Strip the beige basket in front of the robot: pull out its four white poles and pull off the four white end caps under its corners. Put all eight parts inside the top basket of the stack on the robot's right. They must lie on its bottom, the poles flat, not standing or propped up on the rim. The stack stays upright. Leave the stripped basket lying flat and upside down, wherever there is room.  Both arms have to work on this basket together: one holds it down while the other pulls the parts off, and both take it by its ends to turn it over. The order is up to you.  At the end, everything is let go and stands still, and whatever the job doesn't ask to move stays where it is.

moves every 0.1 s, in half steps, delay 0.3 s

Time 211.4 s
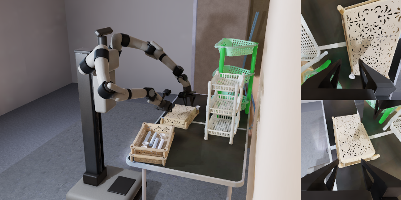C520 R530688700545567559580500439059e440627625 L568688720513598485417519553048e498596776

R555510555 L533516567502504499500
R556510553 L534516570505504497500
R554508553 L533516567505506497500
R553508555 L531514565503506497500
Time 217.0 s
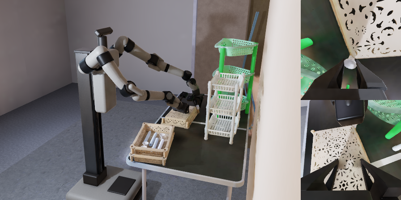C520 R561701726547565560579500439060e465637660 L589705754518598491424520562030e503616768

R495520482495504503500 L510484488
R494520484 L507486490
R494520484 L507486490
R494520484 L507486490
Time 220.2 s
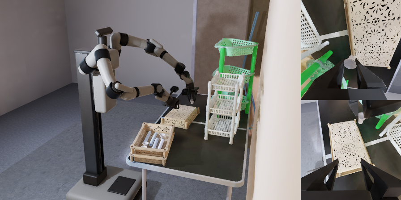C520 R539684703545569557578500438060e448628631 L573684726519598491417520552030e498592774

R452474466503496497500e446478464 L460502435499494502490
R452474466503496497500 L459500430498496501490
R454472464504498495500 L460500428498496501490
R452472466505496495500 L463496431498494499490
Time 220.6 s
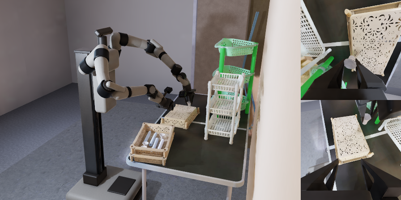C520 R529683693545569557579500438060e437623622 L566684714519598492414520548030e499592771

R449476467505496497500 L461498431
R449478467505496497500 L459498430498496499490
R448476471505496497500 L459498432498494501490
R449476469505496497500 L459500430498494501490
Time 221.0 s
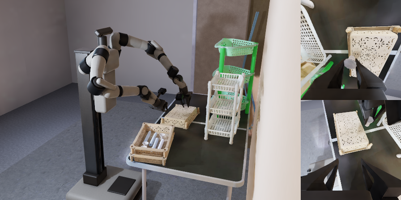C520 R519681683545569557579499438060e426617616 L559684701518598492412520543030e500593766

R449478469505496497500 L459500430
R449478467503496497500 L458500428498496501490
R449478469503496497500 L457500430498494501490
R450478469503496497500 L460500428498494501490
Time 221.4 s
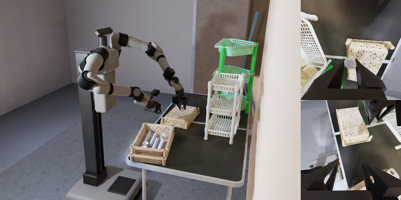C520 R506680672545568557579499439060e413606612 L551684688519598493410520539030e502596758

R453480468503494497500 L459500430498494501490
R450478469503494497500 L463500433498494501490e500530456
R453478468504496495500 L462502435498494501490e498530454
R452478470504496495500 L460504437497494503490
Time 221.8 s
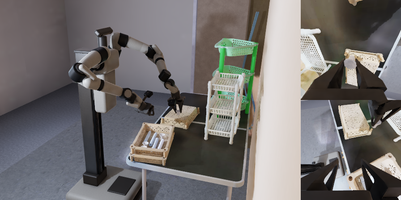C520 R497679664545569558579500439060e405597612 L544684677518598493409520536030e502599750

R453482468503496497500 L458504434497492503490
R452482466503496497500 L463498433498492501490
R452482464503496497500 L459500432499494502490
R453484462 L459500432498494501490
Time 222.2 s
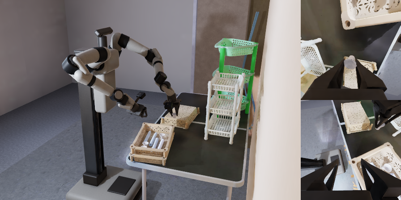C520 R486678656544568559580500440060e397587614 L537684665518598493407519532030e502603741

R456484465501496496500 L461500433498494501490
R456484465501496496500 L462500435498494501490
R456484465503494497500 L462500435498492499490
R476486483503496497500 L460502435498494499490
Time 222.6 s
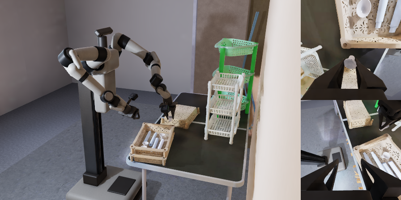C520 R475677646544568559580500440060e392579618 L529685653517598493406519527030e499607729

R499488504 L460506437499494502490
R513486520504496495500 L470520452
R515486521504494493500 L478536467
R515486519504496495500 L488552484
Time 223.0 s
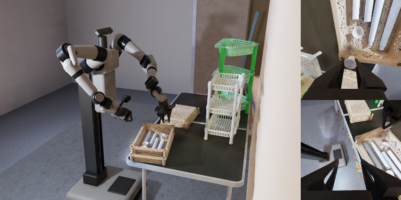C520 R466676637543569558580500440060e390575620 L522685641518598493405519523030e493610718

R516486517504496495500 L497558495
R513488512504498495500 L498550499
R507494506 L497540497
R505494504 L496528493
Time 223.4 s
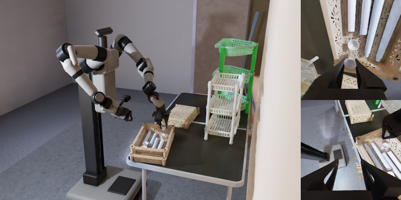C520 R466676639543568559581500441060e390575620 L519692636517598494404518521030e488613710

R504496501 L497524495
R504498501 L499514496498500499516
L499506498498500499516
L498504499498498501514
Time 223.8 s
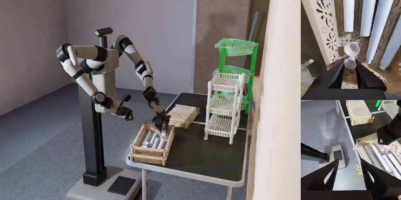C520 R467675640543567560581500442060e390575620 L519700636517598494404518521030e486617709

hold
hold
hold
hold
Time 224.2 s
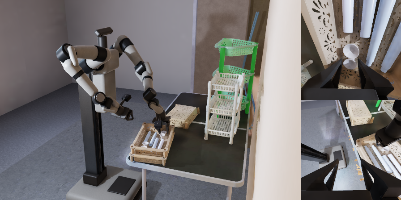C520 R467675640543567560581500442060e390575620 L519701636518598493404519521043e486617709

L499486498
L500472500
L504450501
L506438502
L503430503
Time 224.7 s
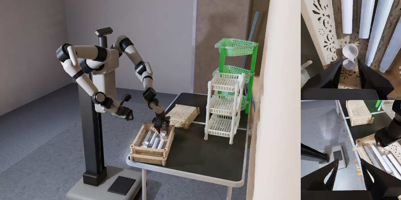C520 R467675640544567560581500442060e390575620 L518700635517598492404518521043e486617709

L501430504
L492432508502500499509
L482434514502500499509
L473436513500500500512
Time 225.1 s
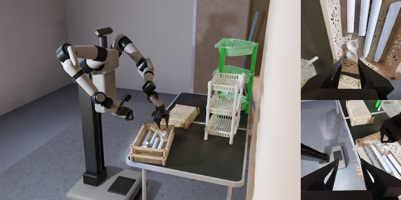C520 R467675640544567560581500442060e390575620 L518689635517598492404518521043e489612712

L473438515500500500508
L479444515501498498511e509462511
L482452512501498498508e506462508
L492456508501500496505
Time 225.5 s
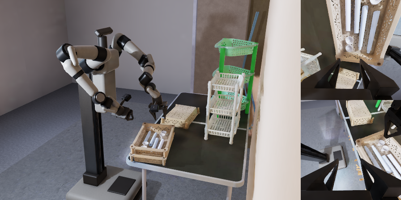C520 R467675640544567560581500442060e390575620 L513676637517598492404518521056e492607715

L496472505
L496480507501498498508
L493480509502498501508
L492480506500500500505
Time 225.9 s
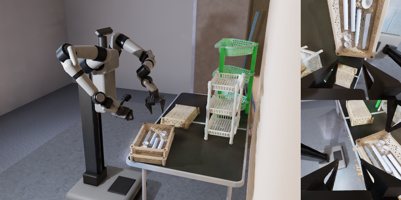C520 R467675640544567560581500442060e390575620 L509668638517598492404518521065e493601716

L495484505
L496486505e498478499
L499488504e498474499
L504486501
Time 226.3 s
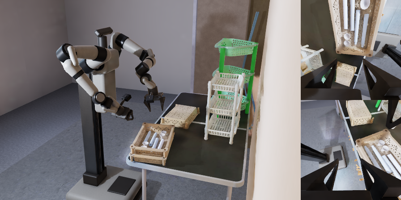C520 R467675640544567560581500442060e390575620 L507664639517598493404518521072e494600717

L505490504
L501490504
L501490504
L499492502e497480497
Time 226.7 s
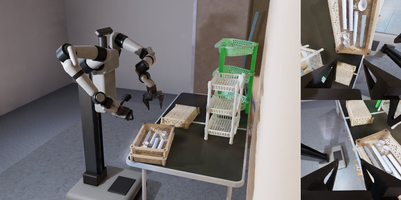C520 R467675640544567560581500442060e390575620 L506662640517598492404518521072e493597717

L501496502e497482497
L509496498
L508502502
L508502502
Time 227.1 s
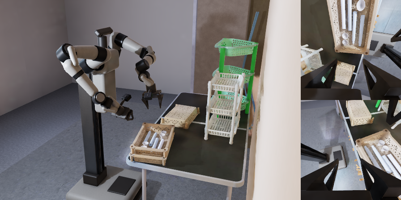C520 R467675640544567560581500442060e390575620 L504660640516598492404517521072e493595717

hold
hold
hold
hold
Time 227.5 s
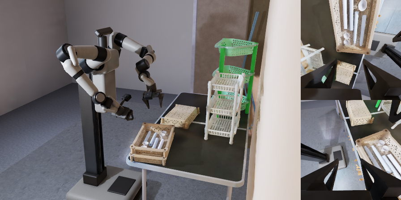C520 R467675640544567560581500442060e390575620 L506660640517598492404519521072e493594717

hold
hold
hold
hold
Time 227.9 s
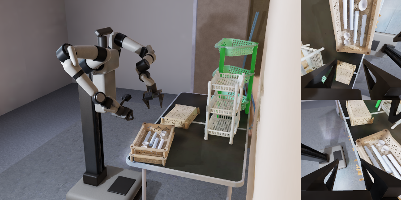C520 R467675640544567560581500442060e390575620 L506660640517598492404519521072e493594717

hold
hold
hold
hold
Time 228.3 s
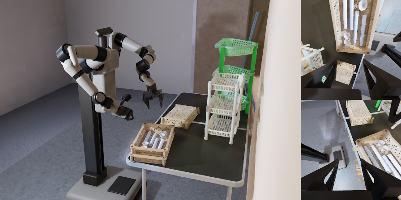C520 R467675640544567560581500442060e390575620 L506660640517598492404519521072e493594717

hold
hold
hold
hold
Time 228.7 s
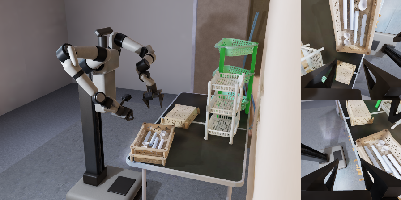C520 R467675640544567560581500442060e390575620 L506660640517598493404518521072e493594717

done
